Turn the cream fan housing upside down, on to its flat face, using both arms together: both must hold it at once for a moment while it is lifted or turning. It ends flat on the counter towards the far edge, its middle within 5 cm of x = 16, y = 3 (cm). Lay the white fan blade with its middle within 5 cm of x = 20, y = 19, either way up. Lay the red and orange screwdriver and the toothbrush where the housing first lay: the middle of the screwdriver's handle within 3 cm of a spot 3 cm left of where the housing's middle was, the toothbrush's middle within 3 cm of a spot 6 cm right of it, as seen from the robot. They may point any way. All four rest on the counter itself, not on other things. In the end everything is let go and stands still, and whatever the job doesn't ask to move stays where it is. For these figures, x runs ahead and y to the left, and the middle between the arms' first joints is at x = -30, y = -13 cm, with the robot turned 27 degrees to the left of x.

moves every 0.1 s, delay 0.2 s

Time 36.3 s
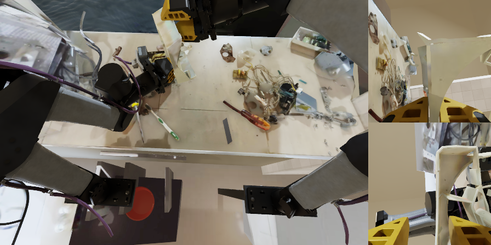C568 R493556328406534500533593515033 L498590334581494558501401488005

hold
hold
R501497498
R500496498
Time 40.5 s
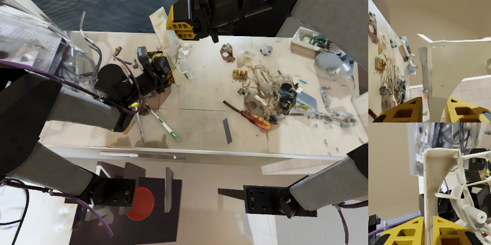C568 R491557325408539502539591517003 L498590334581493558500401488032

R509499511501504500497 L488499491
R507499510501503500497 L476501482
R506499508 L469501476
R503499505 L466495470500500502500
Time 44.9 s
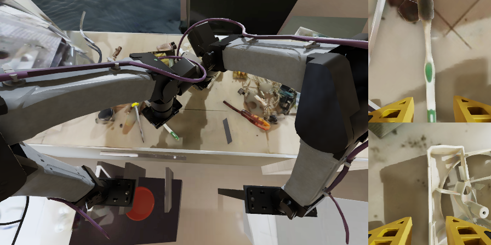C568 R516627344485592537554476580027 L483622302488599512574501567032

R525450472497502499500
R533463469495503498500
R541479466491504497500
R546491465489504496500
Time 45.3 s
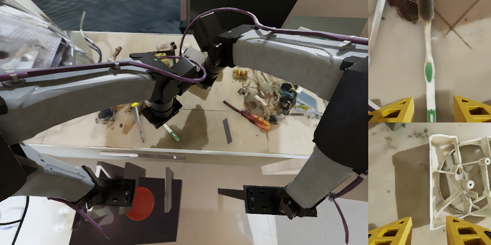C568 R519616339486592537554476581027 L483622302488599512574501567032

R548495466488504497500
R546493467489503497500
R542492467489503499500
R541492466489502499530
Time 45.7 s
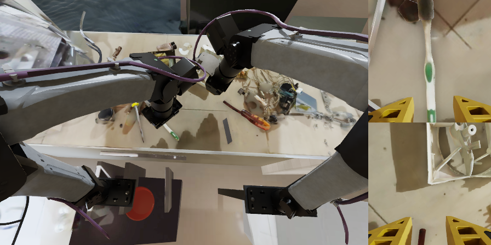C568 R533618331493596527558481580027 L483622302488599512574501567032

R541493465489502499530
R540494464489502499515
R539494464489502499500
R538494464488502500500
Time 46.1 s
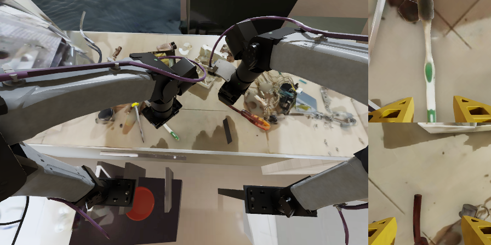C568 R546619324497598519560486579056 L483622302488599512574501567032

R535494466489502500500
R526493470491501501500
R521492472492500501500
R517491474492500501500
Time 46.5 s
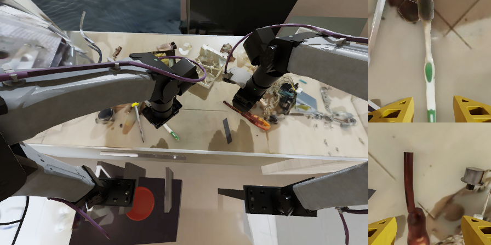C568 R557621317500599511563491577056 L483622302488599512574501567032

R517491475493500501500
R515491476493501501500
R513491477494501501500
R511490479494501502500
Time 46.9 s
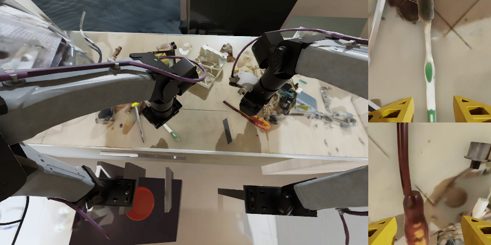C568 R561622315501600507563494578056 L483622302488599512574501567032

R511490479495501502500
R511490479495501502500
R510490479494501502500
R507490481495500502500
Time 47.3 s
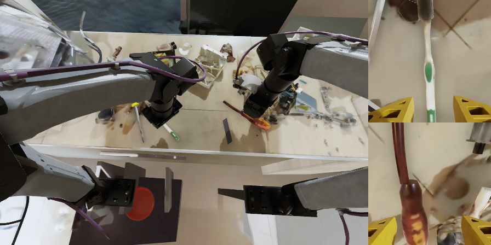C568 R564622312502600504563495577056 L483622302488599512574501567032

R505490482495500502500
R503490483496500502500
R503489484496501502500
R503489484496501502500
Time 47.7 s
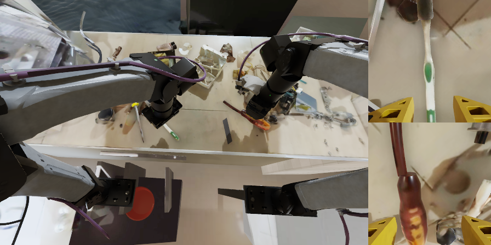C568 R566622312502600503563496578056 L483622302488599512574501567032

R502489484496501502500
R502491485497501502500
R500494488497501501500
R500499492497500501500
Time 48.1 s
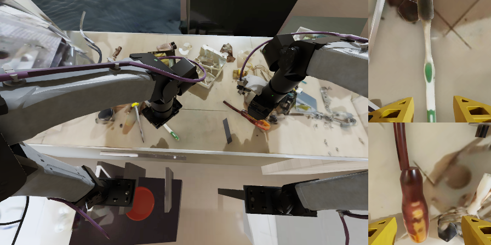C568 R566620310501600503563497577056 L483622302488599512574501567032

R500501496
hold
hold
hold
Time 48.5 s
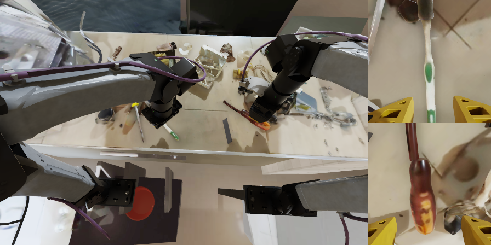C568 R566619307500600500564500577056 L483622302488599512574501567032

hold
R497508499 L498507499
R495515497 L496514499500499500500
R495521499 L496518500
R495521505 L498517503
R494515510504500500500 L500512506
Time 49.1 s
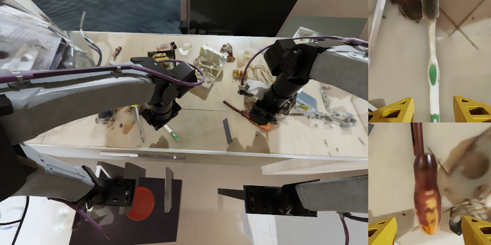C568 R567623304501600496564502577056 L482625301487599511574502567032

R494515511504500500500 L500512506
R494516511503500500500 L499512505
R495518509 L497514504
R495518508 L496515503
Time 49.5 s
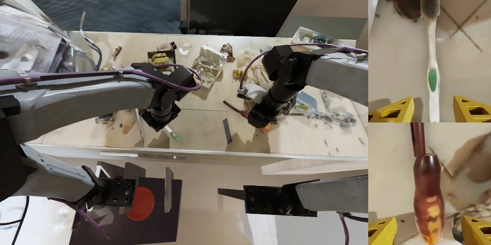C568 R567626305500600499563501577056 L482627302489599513574499567032

R495516508 L496516503
R495514508 L497515503498499502500
R495514507 L497515503
R495514507 L497514503
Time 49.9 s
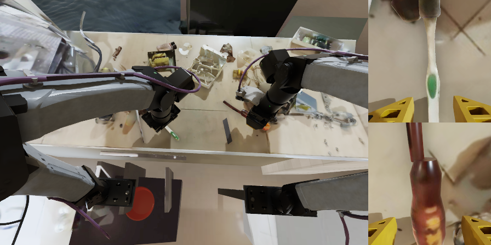C568 R566629305501600499563501577056 L482630302490599513574499568032

R495512506 L496512502
R495510507 L496510502
R495508507501500500494 L496509502498500502494
R495508506501500500494 L496508501498500502494
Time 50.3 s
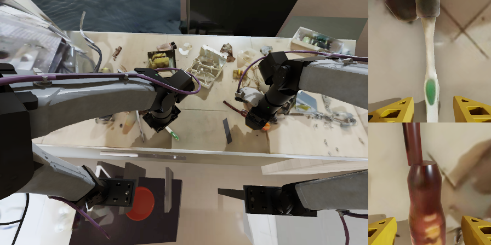C568 R566630305500600499563501577056 L482631302490599514573498568032

R495508506501500500488 L496508501498500502488
R495507506501500500488 L496508500497500502488
R496506505501500500488 L496507500498500502488
R498503503501501500488 L498504500499500501491
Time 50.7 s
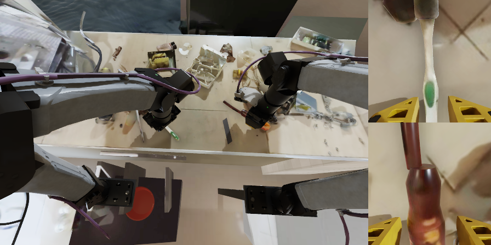C568 R566632306500600499563500578041 L482632303489599513573499568017

R499501503501501500488 L499501500500500500493
R500500501501500500488 L500501500500500500493
R500500501501500500488 L500501500500500500495
R500500501501500500494 L500501500500500500495
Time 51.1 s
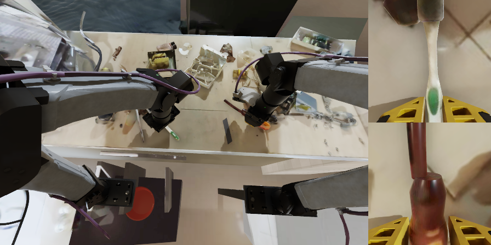C568 R565632306500600500563500577032 L481633303488599512573501568011

R500500501500500500494 L500501500500500500504
R500500500500500500494
R500501500500500500504
hold
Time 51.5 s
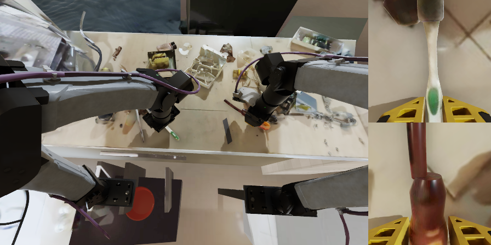C568 R565632306500600500563500577031 L481633303488599512573501568011

hold
L506487501500501500500
L512473502500503500500
L513469503500503500500
L526470504500507500500
L534476501499510502500
L541480499498513502500
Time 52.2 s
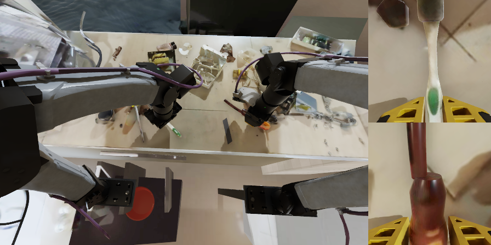C568 R565632306500600500563500577031 L484629305490599513574498567011

L543484500498514502500
L542486501498514502500
L543488501498514502500
L544489500498514502500
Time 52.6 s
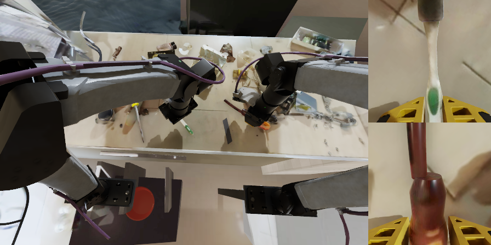C568 R565632306500600500564500577031 L499626308492599515582498557011

L544489500498514502500
L542489499499514502500
L540496499499514502500
L539502498499514503500
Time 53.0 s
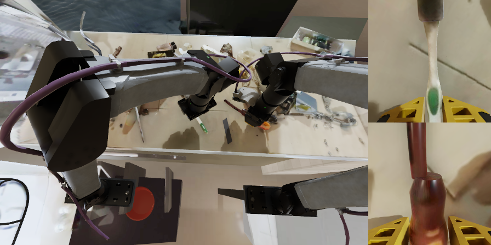C568 R565632306500600500564500577031 L514626311494599516589498546011

L527501497498510503500
L515505495499507503500
L504508493499504502500
L502508494
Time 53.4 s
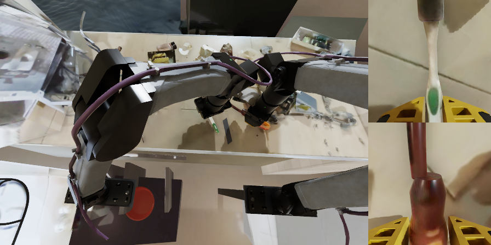C568 R565632306500600500564500577031 L523629312494599516593499537011

L502512494
L504508495
L506503496
L506499496500501500519
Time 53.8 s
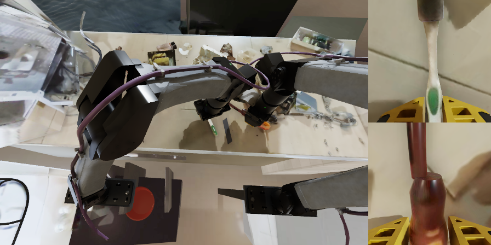C568 R565632306500600500564500577031 L522633311493599515594502535011

L506499496500501500519
L506498496501501500512
L506497496
L505481497
